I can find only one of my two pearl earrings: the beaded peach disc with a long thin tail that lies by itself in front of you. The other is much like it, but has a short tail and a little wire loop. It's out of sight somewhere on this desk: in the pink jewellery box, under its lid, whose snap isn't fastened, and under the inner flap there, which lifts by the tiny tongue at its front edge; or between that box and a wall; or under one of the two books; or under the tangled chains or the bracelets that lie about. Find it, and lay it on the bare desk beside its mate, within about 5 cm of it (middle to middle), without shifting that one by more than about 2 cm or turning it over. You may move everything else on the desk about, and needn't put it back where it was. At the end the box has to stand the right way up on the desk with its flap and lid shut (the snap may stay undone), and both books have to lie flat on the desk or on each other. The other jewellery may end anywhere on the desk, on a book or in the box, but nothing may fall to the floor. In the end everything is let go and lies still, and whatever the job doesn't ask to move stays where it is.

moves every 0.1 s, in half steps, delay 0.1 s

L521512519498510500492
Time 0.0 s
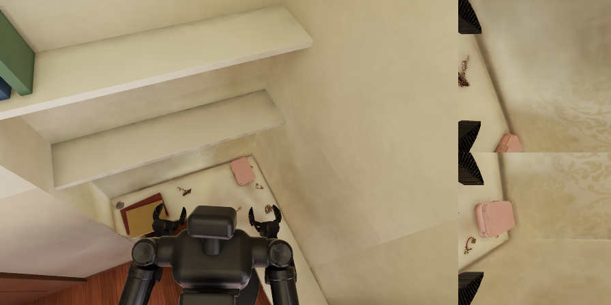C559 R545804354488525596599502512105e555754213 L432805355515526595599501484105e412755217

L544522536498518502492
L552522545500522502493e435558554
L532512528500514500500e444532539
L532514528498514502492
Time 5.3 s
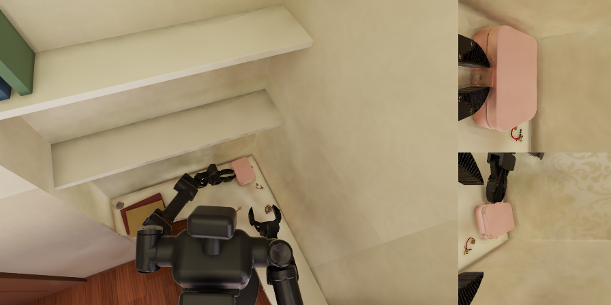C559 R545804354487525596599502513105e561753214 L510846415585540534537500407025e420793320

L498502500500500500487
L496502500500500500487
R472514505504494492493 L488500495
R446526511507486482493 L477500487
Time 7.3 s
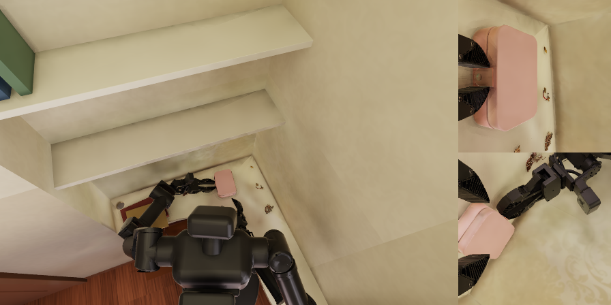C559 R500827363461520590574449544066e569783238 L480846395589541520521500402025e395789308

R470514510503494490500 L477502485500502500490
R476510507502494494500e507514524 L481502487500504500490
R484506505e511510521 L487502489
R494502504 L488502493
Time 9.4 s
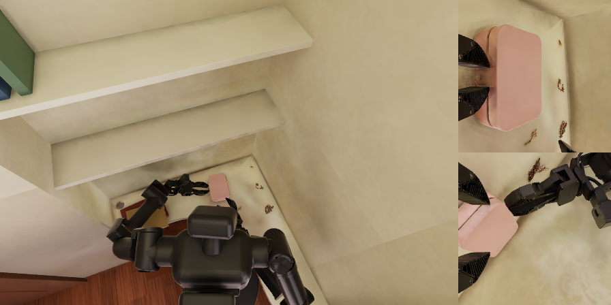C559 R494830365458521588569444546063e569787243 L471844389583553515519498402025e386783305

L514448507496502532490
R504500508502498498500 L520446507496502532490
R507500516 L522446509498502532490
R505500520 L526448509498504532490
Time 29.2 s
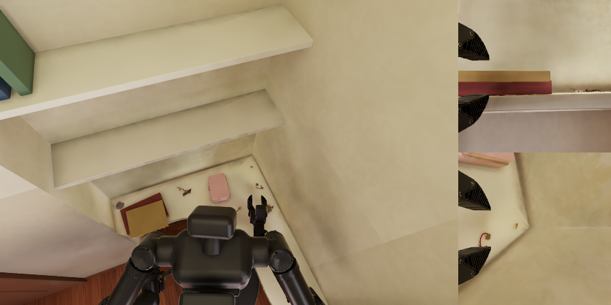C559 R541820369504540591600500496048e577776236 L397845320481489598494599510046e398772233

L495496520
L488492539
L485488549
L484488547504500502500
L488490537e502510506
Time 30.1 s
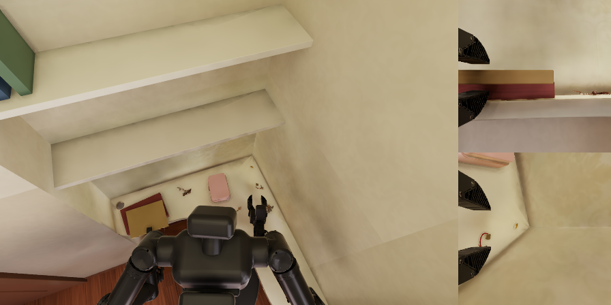C559 R541820369504540591600500496048e577776236 L394844331480489597494599510018e397773235

L500498502500500500482
L498498502500500500482
L498500502500500500482
L500476502498500498490
L500452500496500496490
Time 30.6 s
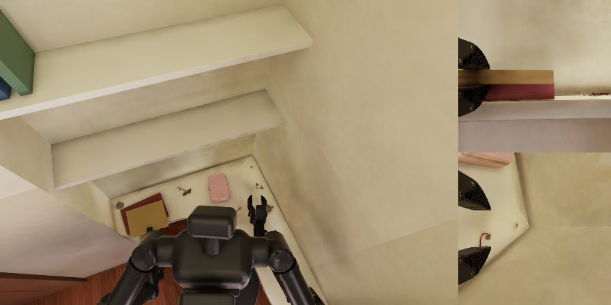C559 R541820369504540591600500496048e577776236 L394843331480490597494599509018e397772234

L500424498490500493490
L498412500483500489490
L502438500492502494490
L502474500
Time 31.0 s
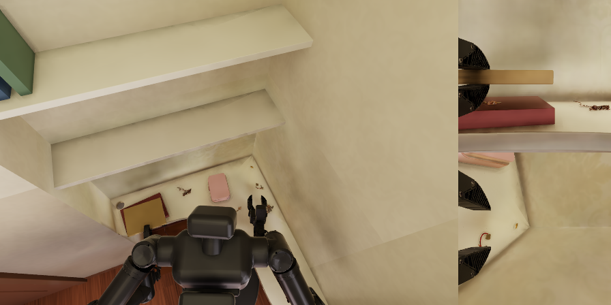C559 R541820369504540591600500496048e577776236 L394830331480500598500600500018e391758229

L500496500
L500494502
L500494504
L500494502
L500496502
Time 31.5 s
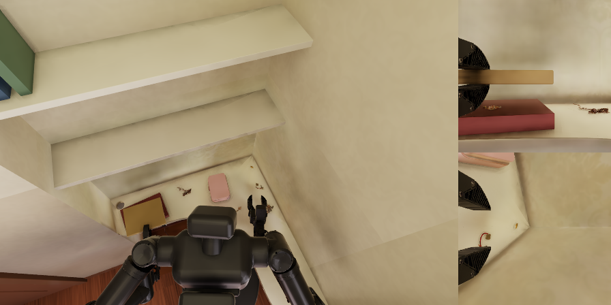C559 R541820369504540591600500496048e577776236 L394830331480501598500600499018e390756229

hold
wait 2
L530506506500504500490
L559514513500506500490
L565520513500506498490
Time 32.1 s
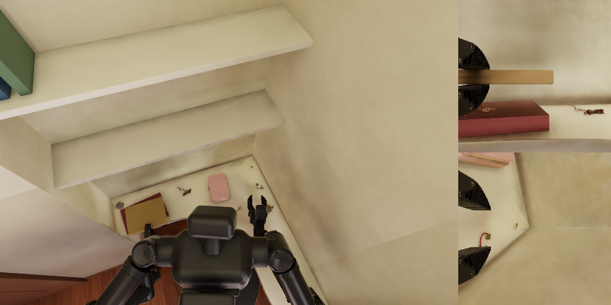C559 R541820369504540591600500496048e577776236 L398830332483499598499600500018e390758229

L563522513500508498490
L565522515498508498490
L565522515498508498490
L565520515500508500490
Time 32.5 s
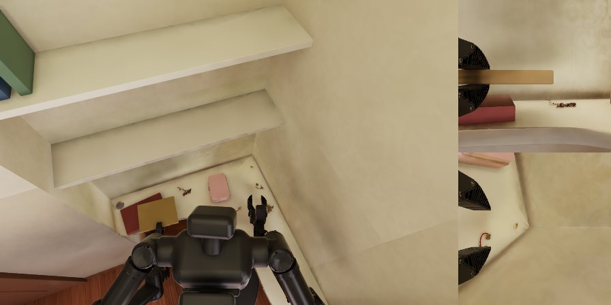C559 R541820369504540591600500496048e577776236 L411833335489500599500600500018e394765230

L567522515500508500490
L565520513500506498490
L565520513498506498490
L567522515498508500490
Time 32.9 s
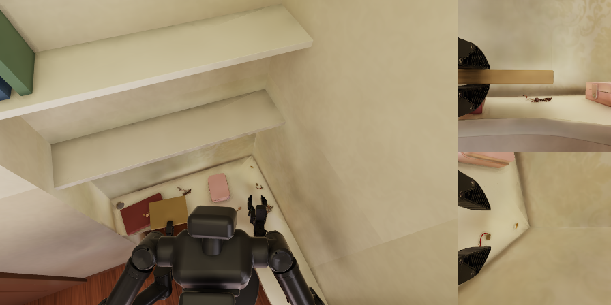C559 R541820369504540591600500496048e577776236 L424837338494499600499600501018e399771232

L565520515500508500490
L565522515500508498490
L567524515498508498490
L563522513498508500490
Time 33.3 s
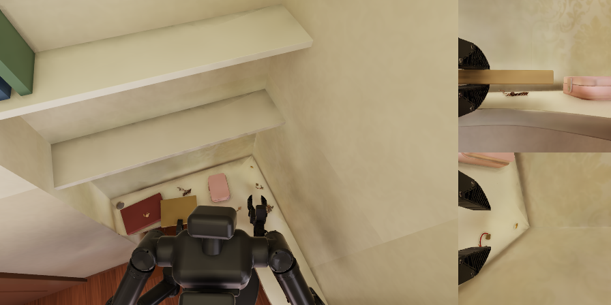C559 R541820369504540591600500496048e577776236 L439842342501500600500600500018e405778235

L561528511500508500490
L561538511500506500490
L540524506
L518518503
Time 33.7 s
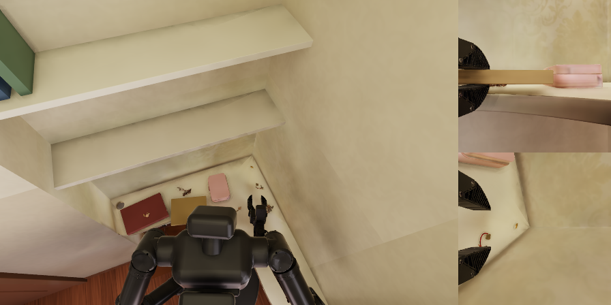C559 R541820369504540591600500496048e577776236 L449847344505500600499600500018e410783238

L504524500
L504518500498500498530
L502506500498500498530
L502502500500500498526
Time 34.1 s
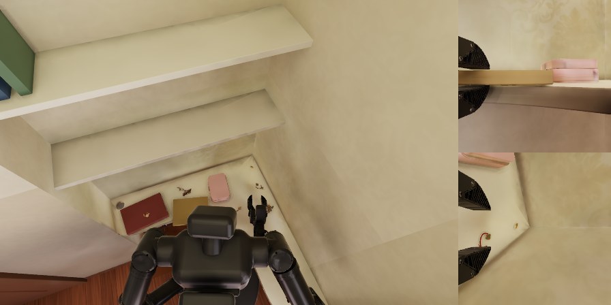C559 R541820369504540591600500496048e577776236 L450849344505499600499600501029e412785240

L502506498498500498510
L500510496
L500510496
L502506496
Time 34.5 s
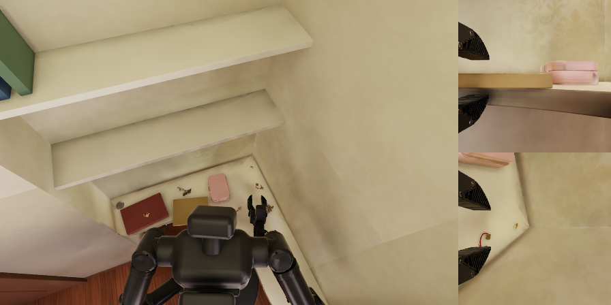C559 R541820369504540591600500496048e577776236 L450849344506499600500600501046e412785240

L502504498
L498504468
L497504438
L497508450
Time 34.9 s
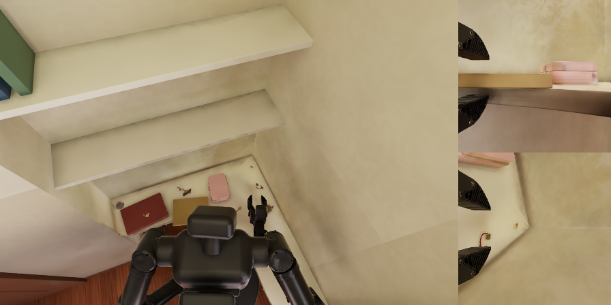C559 R541820369504540591600500496048e577776236 L450849340505499600500600501046e412784238

L476504469492496492500
L454494472487490485500
L439492475483486481500
L431490486481484479500
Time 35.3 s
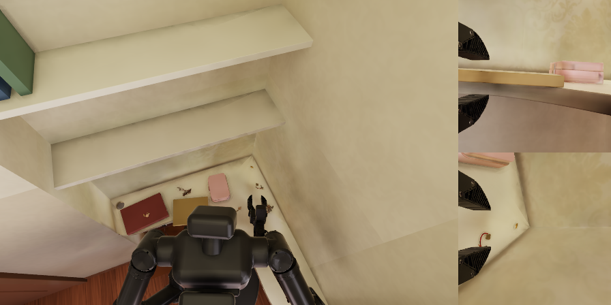C559 R541820369504540591600500496048e577776236 L444850333501506600508599494046e408778234

L452488495489490487500e463470490
L452488495489490485496e464468492
L440490493483486479500
L454488494489490487500
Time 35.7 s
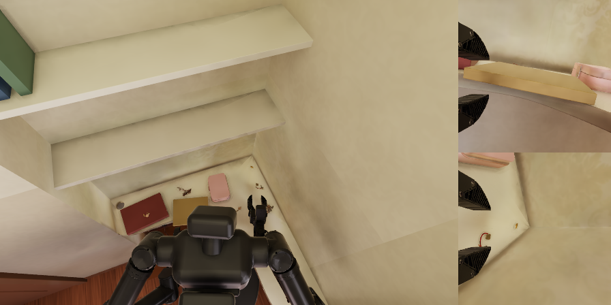C559 R541820369504540591600500496048e577776236 L430849331492520598525595482044e400769230

L452486497489490485500
L438488495483488475500
L456488498489492485500
L460486500491494484495
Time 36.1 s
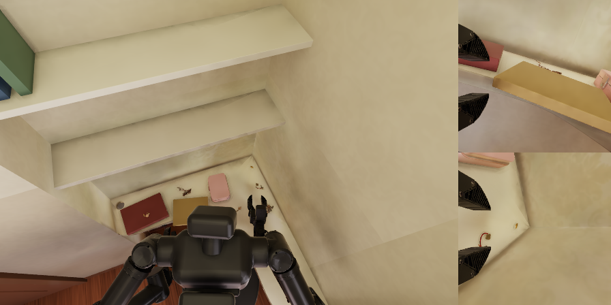C559 R541820369504540591600500496048e577776236 L421847330488530595538590476043e393761229

L448486501485492475495
L438480507485494473500
L444478509486494471500
L446476511488496471500
